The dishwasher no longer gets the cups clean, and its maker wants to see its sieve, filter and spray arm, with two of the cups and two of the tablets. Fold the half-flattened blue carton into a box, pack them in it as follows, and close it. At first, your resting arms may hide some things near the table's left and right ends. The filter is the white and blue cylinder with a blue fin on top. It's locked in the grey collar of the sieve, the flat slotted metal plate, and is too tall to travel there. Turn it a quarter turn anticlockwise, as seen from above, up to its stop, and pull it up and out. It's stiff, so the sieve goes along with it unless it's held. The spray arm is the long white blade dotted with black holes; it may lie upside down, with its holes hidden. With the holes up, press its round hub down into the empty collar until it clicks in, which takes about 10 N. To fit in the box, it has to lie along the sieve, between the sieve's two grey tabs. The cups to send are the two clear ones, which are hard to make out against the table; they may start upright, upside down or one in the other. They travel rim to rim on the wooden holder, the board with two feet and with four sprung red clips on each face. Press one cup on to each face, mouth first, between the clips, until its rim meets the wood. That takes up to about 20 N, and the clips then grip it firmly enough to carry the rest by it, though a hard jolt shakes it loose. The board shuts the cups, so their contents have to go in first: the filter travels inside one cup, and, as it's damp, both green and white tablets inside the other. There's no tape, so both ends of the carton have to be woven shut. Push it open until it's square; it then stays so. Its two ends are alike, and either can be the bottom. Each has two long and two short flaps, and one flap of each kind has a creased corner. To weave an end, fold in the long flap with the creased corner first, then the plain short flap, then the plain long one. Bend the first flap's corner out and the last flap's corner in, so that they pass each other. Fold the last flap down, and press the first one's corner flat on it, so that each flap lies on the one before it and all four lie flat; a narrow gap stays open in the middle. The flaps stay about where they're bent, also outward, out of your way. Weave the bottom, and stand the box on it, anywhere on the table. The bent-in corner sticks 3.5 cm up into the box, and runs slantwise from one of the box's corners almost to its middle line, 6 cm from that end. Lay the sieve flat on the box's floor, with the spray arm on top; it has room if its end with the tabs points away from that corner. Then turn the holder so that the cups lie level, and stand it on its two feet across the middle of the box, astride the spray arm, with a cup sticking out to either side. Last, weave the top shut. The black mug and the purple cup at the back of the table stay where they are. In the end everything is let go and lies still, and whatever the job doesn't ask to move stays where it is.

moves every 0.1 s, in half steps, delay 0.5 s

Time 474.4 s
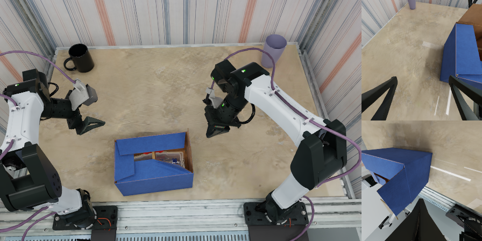C561 R518694342457586473587548515000 L435688363571564530539501408091

R489498491491500507500
R491498493490500505500
R493500495492500503500
R498502496494500501500
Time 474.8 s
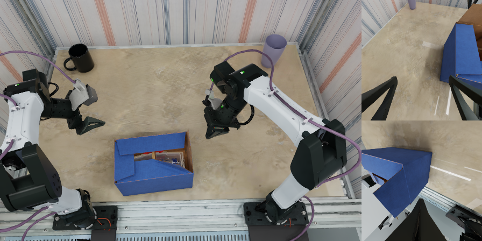C561 R518695342457586473587547515000 L435688363571564530539501408091

hold
hold
hold
hold
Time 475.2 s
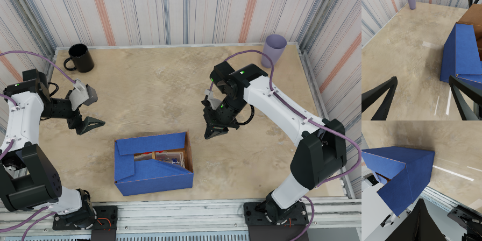C561 R516694341455584471585550513000 L435688363571564530539501408091

hold
hold
hold
hold
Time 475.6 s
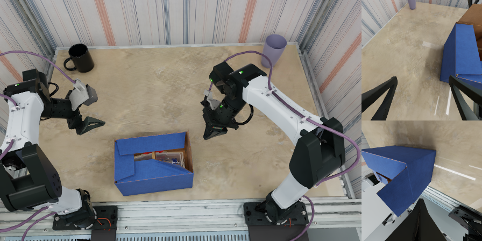C561 R516695341454584470585551513000 L435688363571564530539501408091

hold
hold
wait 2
R509490505512496501500 L524492482498512504460
R517482508524490504500 L547486463497522508460
